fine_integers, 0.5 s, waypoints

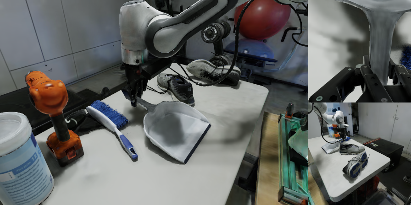R 640 256 61, 0 -1 -100, 3 100 -1, 30. Camera 291 750 451, 40 -74 -54, -87 -50 3
64039,25572,6142,446,31400,-108,3016

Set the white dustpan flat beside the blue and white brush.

63900,25344,4919,-280,31407,-114,5183
